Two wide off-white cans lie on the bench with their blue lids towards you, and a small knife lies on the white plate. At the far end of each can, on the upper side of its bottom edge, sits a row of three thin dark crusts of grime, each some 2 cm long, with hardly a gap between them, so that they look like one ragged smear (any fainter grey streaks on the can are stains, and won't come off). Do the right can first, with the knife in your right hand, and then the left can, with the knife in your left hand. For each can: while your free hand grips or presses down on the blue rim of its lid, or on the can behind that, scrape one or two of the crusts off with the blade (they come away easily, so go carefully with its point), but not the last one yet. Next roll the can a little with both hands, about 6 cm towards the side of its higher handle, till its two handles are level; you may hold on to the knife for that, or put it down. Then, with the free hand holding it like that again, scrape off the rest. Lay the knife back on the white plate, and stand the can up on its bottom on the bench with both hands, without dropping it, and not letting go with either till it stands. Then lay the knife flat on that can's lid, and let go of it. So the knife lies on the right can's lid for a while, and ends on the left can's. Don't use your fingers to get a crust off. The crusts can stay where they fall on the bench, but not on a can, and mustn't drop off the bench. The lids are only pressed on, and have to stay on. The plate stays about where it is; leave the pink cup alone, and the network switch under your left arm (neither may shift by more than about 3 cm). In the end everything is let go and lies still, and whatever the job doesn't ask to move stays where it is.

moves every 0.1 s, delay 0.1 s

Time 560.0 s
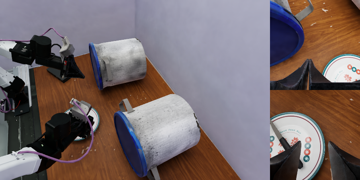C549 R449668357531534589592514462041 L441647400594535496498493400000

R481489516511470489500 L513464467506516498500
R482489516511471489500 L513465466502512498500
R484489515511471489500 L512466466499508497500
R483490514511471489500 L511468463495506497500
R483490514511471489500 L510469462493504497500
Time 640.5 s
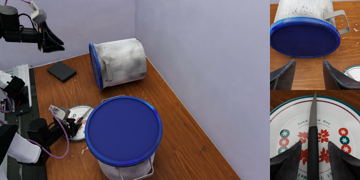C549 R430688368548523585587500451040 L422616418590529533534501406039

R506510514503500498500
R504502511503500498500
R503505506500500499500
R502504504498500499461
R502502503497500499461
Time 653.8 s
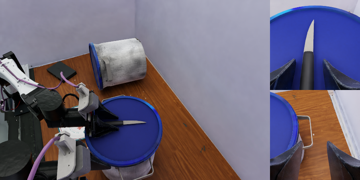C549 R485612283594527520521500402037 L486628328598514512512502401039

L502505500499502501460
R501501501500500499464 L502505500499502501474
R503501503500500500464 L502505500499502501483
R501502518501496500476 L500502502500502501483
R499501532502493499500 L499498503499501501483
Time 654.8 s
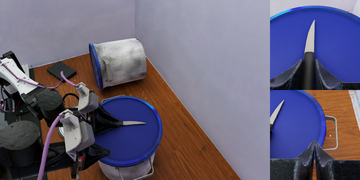C549 R483614300589528535536503407000 L486628329598515511510503401017

R496494545504489497500 L481462531498503500490
R496493544504489497500 L482463533497503499490
R495492545505489497500 L484470537497503499490
R495491546505489497500 L485477538498503499490
R495490546505489497500 L486484537498504500490
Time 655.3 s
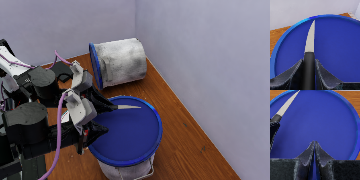C549 R479615317582527550551506414000 L481618339598516509509502400017

R495489547505488497500 L487486539498505500490
R494486548506488497500 L487485541498505499490
R493482548507487496500 L486485541498505499490
R491478551508486495500 L486485542498505499490
R491477551508485495500 L486484540498506498490
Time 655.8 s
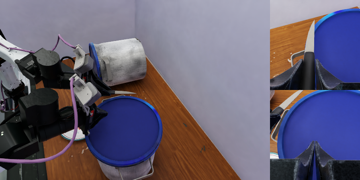C549 R477618334573528562563508422000 L478619356598520508508503400017

R491477551508485495500 L485487538499506499490
R490478552508485496500 L485489539499506499490
R489479553508485496500 L485489539499506499490
R489479552508485496500 L485491538499506500490
R488480553508485497500 L485491539499506500490
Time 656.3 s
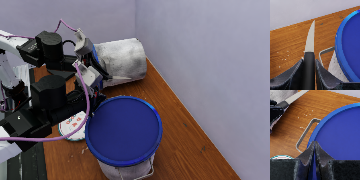C549 R473619351562526574574510434000 L475617373597522506505502400017

R489480553508485497500 L485492538499506501490
R488480552508485497500 L484495536499507501490
R488481553508485497500 L484496537499507501490
R487482553508485498500 L484497537500507502490
R488482552508486498500 L485496535500507502490
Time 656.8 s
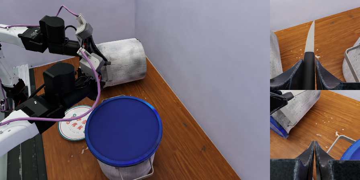C549 R470620369549524583584512447000 L472615391597524504504501400017

R488483551508489498500 L488498536500507502490
R488484550507492499500 L490500535500508503490
R488485548507494499500 L492501534500508503490
R487486548506497500500 L494501535501508503490
R486489547505499500500 L496498534502508503490
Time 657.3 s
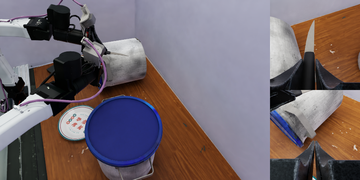C549 R466622386539523589589515457000 L470617410596529503502501400017

R487490546504501500500 L499495533502508503490
R487491545504501501500 L507497533504508504490
R488493544503502501500 L512503533505508506490
R488494542503502501500 L514507531505507508490
R487496542502502501500 L515508532505507508490
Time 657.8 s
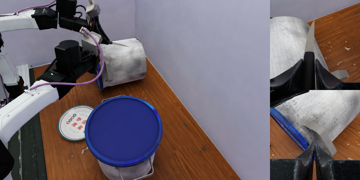C549 R461622404537521591590518460000 L471616427594533501500505400017

R485498542 L515505533505506508490
R486499541501502502500 L514503532505506507490
R487499537 L513503529505506506490
R489500531 L509504523504506506490
R491499524 L507505517503506506490
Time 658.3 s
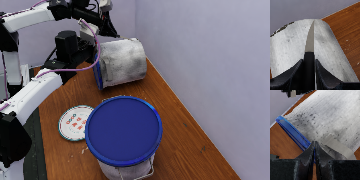C549 R455623420536520591589520460000 L479618442591541502497512401017

R493498519500501501500 L505504512502505505490
R493497515 L504503509501505504490
R494497513 L502503507501504503490
R494498511 L502502506500504502490
R493498510 L501502504500503502490
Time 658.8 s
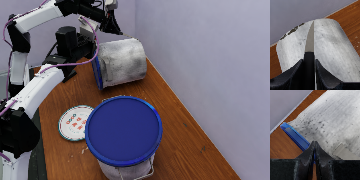C549 R453624427537520591589521460000 L482618448589545502494515401017

R495494508501501500500 L503497502500503500490
R498489507 L504492501
R499488505 L503493499
R498491503 L501495498
R498496501 L499501497
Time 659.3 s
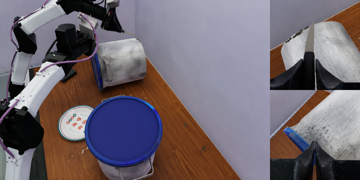C549 R453622430537519591589522460000 L483617450589545502494517402017

R498499501 L499502497
R497498501 L499500498
R497497501 L500499498
R497497501 L500499498
R497498502
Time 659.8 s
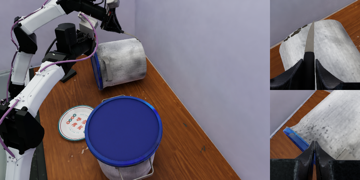C549 R453622430537519591589522459000 L483617450589546501493516402017

R498499501
hold
hold
hold
hold
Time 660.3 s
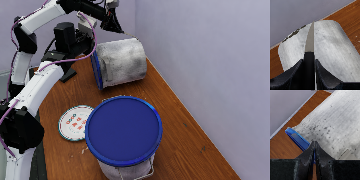C549 R452621430537519591589522459000 L483617449589545499491515402017

R495510508504500506500 L499506506497498501490
R488519515506501513500 L498512510494496502490
R488513514508500512500 L497518514490495503490
R490508509508500509500 L497523516487493504490
R495510504506500504500 L498527514485493505490
R500508500505500501500 L498529512484493505490
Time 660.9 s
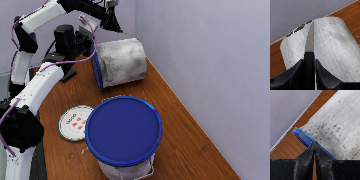C549 R449625433536519591586532460000 L481619454589547501496510401017

R501510498504500499500 L500524506487496505490
R501516496502500499500 L500518501491497504490
R501520496498500500500 L501511498494499502490
R501524496495500501500 L500505495496499501490
R501524496494500501500 L500502495497500501490
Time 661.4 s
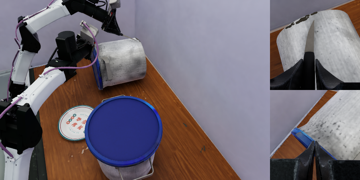C549 R449628434536513592585535462000 L481625457587550500500500400017

R501524496494500501500 L499502496497499501490
R501524496494500501500 L499501496
R501524496493500501500 L499501496
R501524496493500501500 L499501497
R501523495493500501500 L499501498
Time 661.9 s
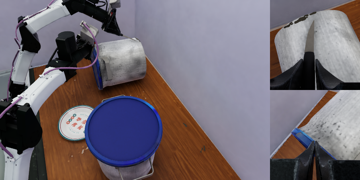C549 R449628434536512592585535462000 L481626457587550500501497400017

R501523495493500501500
R501523495492500501500
R501522496492500501500
R500522498492499501500
R500522498492499501500 L503503503501500500490
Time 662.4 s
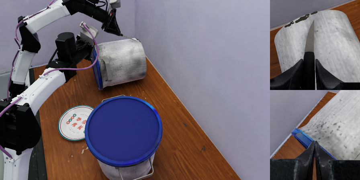C549 R449628434537511592585535462000 L481626457587550500501497400017

R500522498492499501500 L507504505501500499490
R499521498493499501500 L512505507502500497490
R499521498493499501500 L517505509503500495490
R498521498493499501500 L520507510503500494490
R498521498493499501500 L522507512504500494490
R498524499492499501500 L518491510505500491490
R499527500491499501500 L515475508507500488490
R498524500491500501500 L509465504507500488490
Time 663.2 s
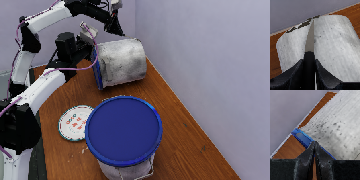C549 R449628434537511592585535462000 L484627458588547500501498400017

R498521501490500501500 L505456501508500487490
R497510502492500501500 L497461494505500491490
R496500504493501500500 L492463490504500494490
R495494505495500499500 L489463487503500495490
R495494506 L490466487503500496490
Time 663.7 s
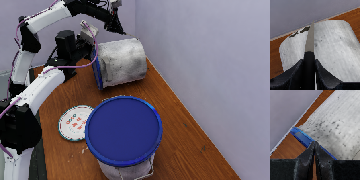C549 R449628433538516591585534459000 L484624458590544501501500400017

R495488504500500498500 L492471488503500497490
R495483504502500498500 L493475490502500497490
R495480505504499498500 L494477491502499497490
R494476506505499498500 L495476493503499497490
R494473506507499497500 L495475493503499496490
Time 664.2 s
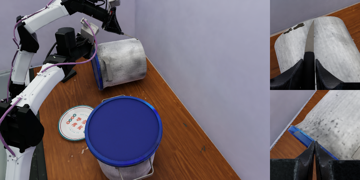C549 R450628433538521590584533457000 L482623455588547499500498400017

R494471507508499497500 L495475493503499496490
R494467507509499497500 L495474494503499496490
R494464506509499497500 L495474494503499496490
R494464507510499497500 L495474494503499496490
R494465507510499496500 L497473496504498495490
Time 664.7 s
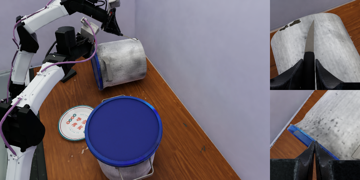C549 R449628433538523589584532456000 L481623453587549498499497400017

R495464507511499496500 L497473497504498494490
R495464507511499496500 L498472498504498494490
R495464507511499496500 L498472498504499494490
R495464507511499496500 L499475499504499494490
R496465507511499496500 L499481499503499495490
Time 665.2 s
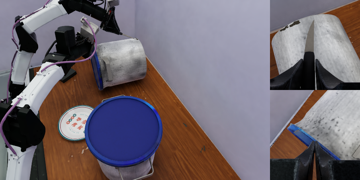C549 R449628433538523589584532456000 L481620453588547499500499400017

R498467505511500497500 L499490500502499497490
R501471503509500498500 L501497501
R504479502508501498500 L504505502
R503484500506501499500 L505512502
R503492500503501499500 L504513502
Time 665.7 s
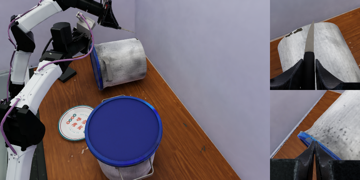C549 R447621435537515591585533460000 L480613452590543502501502400017

R502498498 L503511501
R502502498 L503507501
R501502498 L502504501
R501502498 L502503500
R501502498 L502503500
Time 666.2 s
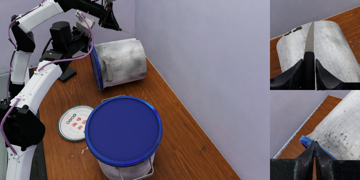C549 R448619435538513592585533460000 L480616452590544502501501400017

R500502498 L501503500
R500502498 L501504500
R499502498 L501503500
R500502498 L501503500
R500501498 L501503500
R500498498 L501503500
R499498498 L501503500
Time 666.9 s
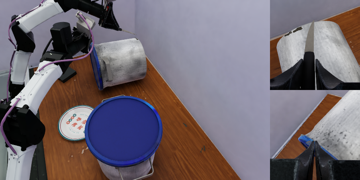C549 R448620435538514591585533460000 L480616453590544502501501400017

R499498499 L501502500
R499498499
R500496499
R500495499 L499498500
R500495499 L499496499
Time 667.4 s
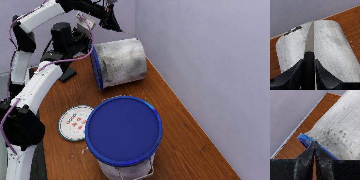C549 R448621435538515591585533459000 L481617453590545501501501400017

R499494499 L499497499
R499494499 L499496500
R500495500 L499498500
R500497500 L499498499
hold
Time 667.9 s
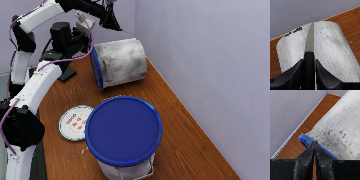C549 R448620434538514591585533459000 L481616453590544502501501400017

L499501500
hold
R503499498 L489492506503498496490
R506499496499501499500 L479482513506496491490
R506499494498501498500 L474476516507495489490
R512501490495502496500 L470468524511492483490
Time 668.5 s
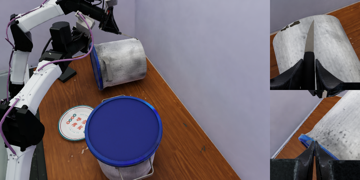C549 R448619434538514591585533459000 L478621452588547501501500400017

R519503485492503494500 L470466535514490479490
R524506482490505493500 L470481539514489481490
R530510479488506491500 L473492541513489483490
R532511477486506490500 L476499540513489484490
R531513478486506489500 L476502537512490486490
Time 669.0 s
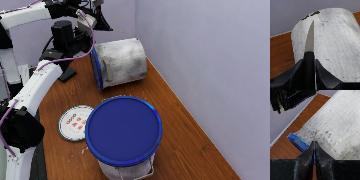C549 R453619430542517589586523455000 L467621461593535513512506401017

R530515478486506490500 L473502532512491487490
R529516479486506490500 L471500529512493487490
R527517480486505491500 L470500525512494488490
R523516485490504493500 L469504519511496490490
R519515489493503494500 L469507512509498491490
